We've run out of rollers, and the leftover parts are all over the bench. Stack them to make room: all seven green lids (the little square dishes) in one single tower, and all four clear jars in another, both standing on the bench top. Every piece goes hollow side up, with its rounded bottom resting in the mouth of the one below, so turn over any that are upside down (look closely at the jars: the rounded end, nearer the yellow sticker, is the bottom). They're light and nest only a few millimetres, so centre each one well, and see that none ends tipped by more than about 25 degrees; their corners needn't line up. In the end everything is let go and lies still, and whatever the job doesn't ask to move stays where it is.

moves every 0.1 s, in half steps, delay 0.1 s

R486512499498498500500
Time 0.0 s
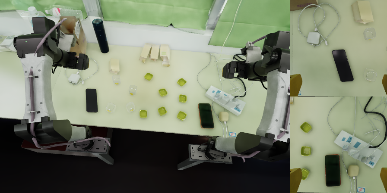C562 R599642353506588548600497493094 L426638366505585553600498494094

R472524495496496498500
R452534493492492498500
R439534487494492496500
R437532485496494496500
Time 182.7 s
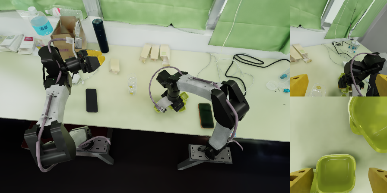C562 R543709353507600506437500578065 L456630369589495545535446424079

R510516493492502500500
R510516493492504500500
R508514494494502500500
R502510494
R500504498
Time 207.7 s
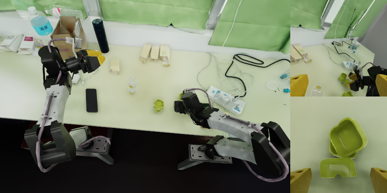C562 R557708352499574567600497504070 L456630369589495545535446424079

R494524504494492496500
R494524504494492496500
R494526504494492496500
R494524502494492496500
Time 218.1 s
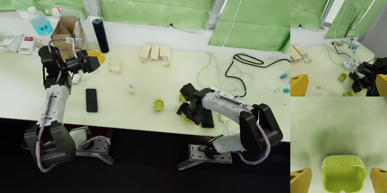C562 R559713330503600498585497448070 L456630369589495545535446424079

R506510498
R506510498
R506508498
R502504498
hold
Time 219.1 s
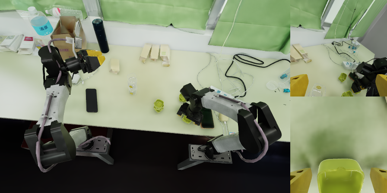C562 R560714330504600496586495449061 L456630369589495545535446424079

R500500500500502500485
R500500500500502500492
R500500500500502500492
R500500500500500500492
R500484500
R500468500
R490440507502492502490
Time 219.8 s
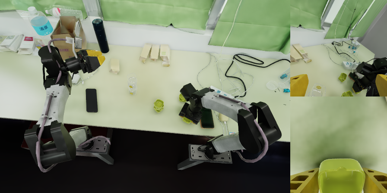C562 R561714329504600494586494449046 L456630369589495545535446424079

R477414521506482504490
R446394543514468507490
R426390546515456509490
R408398547512448507490
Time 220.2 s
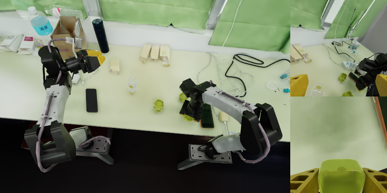C562 R558703329506600492589491456046 L456630369589495545535446424079

R402412543508446506490
R406430539504450504490
R412438535504454504490
R423446530504460504490
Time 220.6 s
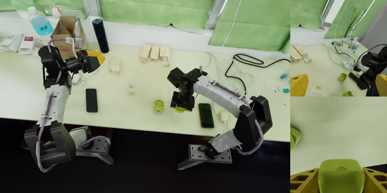C562 R545690335506600495598493479046 L456630369589495545535446424079

R421450528506460504490
R419454528504460504490
R419458526504460506490
R427468524504464504490
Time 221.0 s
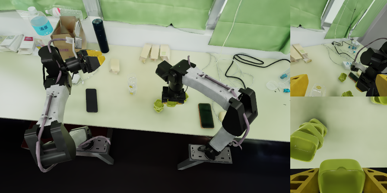C562 R534684340506600496600494497046 L456630369589495545535446424079

R437474517504468504490
R447480515504474504490
R455482512504478504490
R460482510504480504490
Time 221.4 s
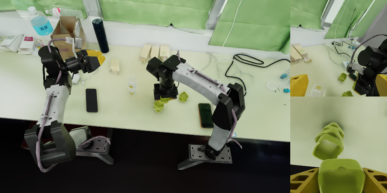C562 R525683343506600497599495510046 L456630369589495545535446424079

R466482506504482504490
R474490503502486502490
R478496501502488502490
R480502501502488502490
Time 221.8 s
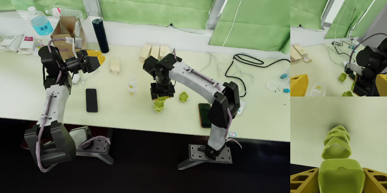C562 R523683344506600497599495516046 L456630369589495545535446424079

R482504499502488504490
R484502497502490502490
R488502497502492502490
R490500495502492500490
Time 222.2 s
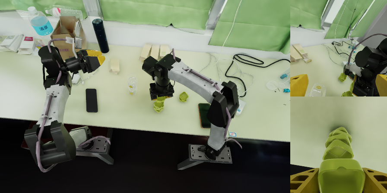C562 R522683345505600498598495518046 L456630369589495545535446424079

R492500492500492500490
R492500492500494500490
R492500492500494500490
R494500494
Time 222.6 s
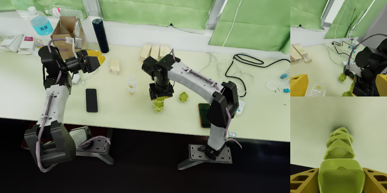C562 R521683345505600498598496519046 L456630369589495545535446424079

R496500498
hold
hold
hold
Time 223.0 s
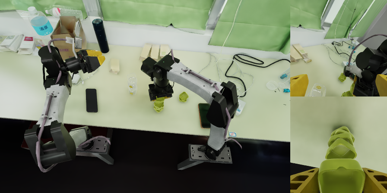C562 R521684344505600498598495521046 L456630369589495545535446424079

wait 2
R502510500
R504518500
R506522498
R508520496
R508516498
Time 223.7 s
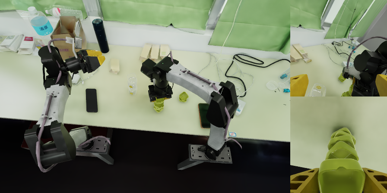C562 R520686344505600498598495521046 L456630369589495545535446424079

R508516498
R508512498
R508510500
R508512500
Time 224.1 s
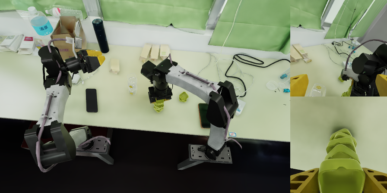C562 R521689344505600498598495521046 L456630369589495545535446424079

R508508500
R508502500
R506498500
R506496500
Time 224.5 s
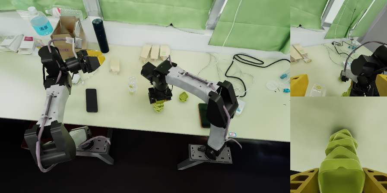C562 R521691344505600498598495521046 L456630369589495545535446424079

R506496500
R506494502
R504494502
R502492502
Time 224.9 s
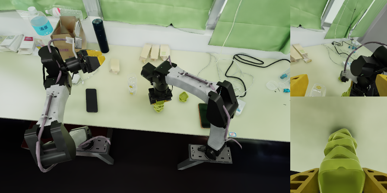C562 R521692343506600497598495521046 L456630369589495545535446424079

R500490500
R500490500
R500492502
hold
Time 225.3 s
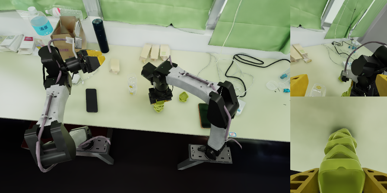C562 R521691343505600498598495521046 L456630369589495545535446424079

hold
hold
R500500500500500500535
R500500500500500500535
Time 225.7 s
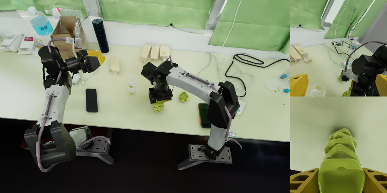C562 R521691343505600498598495521053 L456630369589495545535446424079

R500500500500500500520
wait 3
R500484500
R500466500
R496442504
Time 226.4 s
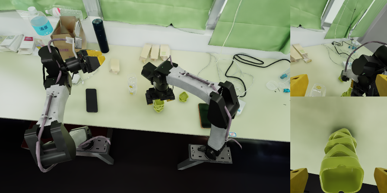C562 R522690343506600498598495521079 L456630369589495545535446424079

R491424511504500504500
R501432516508512506500
R513450519512526505500
R533474520514540505500
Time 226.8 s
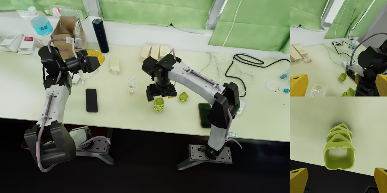C562 R522681343505600498598496520079 L456630369589495545535446424079

R547484524516548505500
R557500521514554501500
R559514521514556499500
R557522521512556497500
